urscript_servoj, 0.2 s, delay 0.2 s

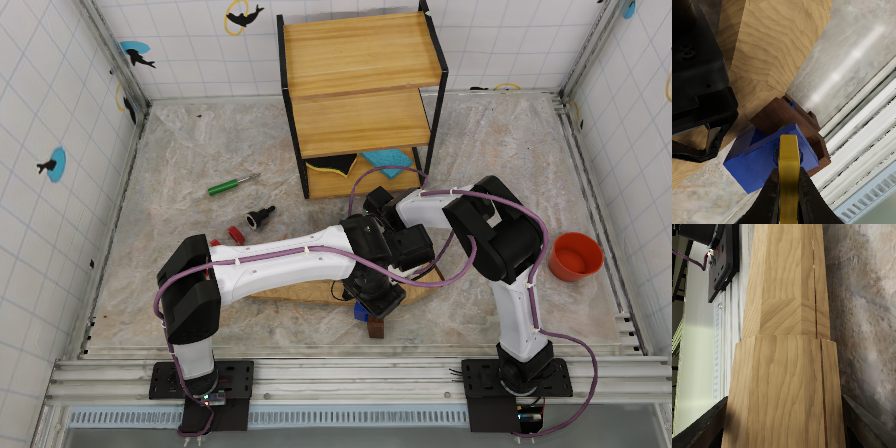R joints 38 119 67 -42 -61 -30, 176 13 39, -56 66 -49, 60 -8 -79, 58. L joints -71 105 88 -67 2 -21, 118 -37 123, 1 -10 -100, -75 -66 6, 9. Camera -179 5 951, 49 3 -87, 0 -100 -4
servoj([0.6566, 2.0840, 1.1655, -0.7405, -1.0676, -0.5194]) # right
rq_move(101) # right
servoj([-1.2435, 1.8271, 1.5309, -1.1755, 0.0288, -0.3748]) # left
rq_move(232) # left

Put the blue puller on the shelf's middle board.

servoj([0.6584, 2.0798, 1.1565, -0.6972, -1.0603, -0.5127]) # right
rq_move(108) # right
servoj([-1.2457, 1.8292, 1.5284, -1.1978, 0.0151, 0.6712]) # left
rq_move(255) # left
